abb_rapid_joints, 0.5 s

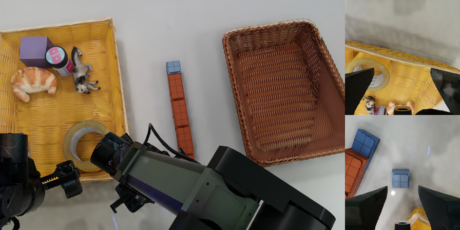R joints 41 137 74 -27 0 20, 268 8 50, -1 0 -100, -40 92 0, 47. L joints -14 109 47 -20 -2 -18, 298 200 137, 12 1 -99, -12 99 0, 83. Camera 210 -22 802, 25 -6 -97, -24 -97 0
T_ROB_R: MoveAbsJ [41.5,136.9,74.2,-27.0,0.5,20.2], vmax, fine, tool0;
T_ROB_R: g_MoveTo 47.1;
T_ROB_L: MoveAbsJ [-13.6,108.6,47.2,-20.4,-1.5,-17.6], vmax, fine, tool0;
T_ROB_L: g_MoveTo 83.0;

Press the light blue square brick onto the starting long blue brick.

T_ROB_R: MoveAbsJ [41.2,140.1,74.1,-23.9,0.7,20.1], vmax, fine, tool0;
T_ROB_R: g_MoveTo 47.0;
T_ROB_L: g_MoveTo 83.5;
